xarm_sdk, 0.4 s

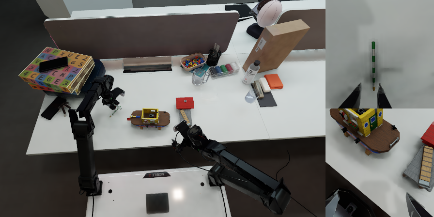R 209 -140 121, 59 44 -68, 59 -81 -1, 87. L 444 237 51, 1 1 -100, -64 -77 -1, 20. Camera -124 -36 981, 50 -3 -87, -7 -100 -1
right.set_servo_cartesian([208.8, -140.0, 121.3, -179.5, -47.2, 35.7])
right.set_gripper_position(846)
left.set_servo_cartesian([444.1, 236.8, 50.8, -179.4, -0.2, -39.8])
left.set_gripper_position(191)

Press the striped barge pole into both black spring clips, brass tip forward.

right.set_servo_cartesian([208.8, -140.1, 121.3, -179.5, -47.2, 35.7])
right.set_gripper_position(850)
left.set_servo_cartesian([441.8, 235.7, 51.8, -180.0, -0.2, -40.0])
left.set_gripper_position(181)
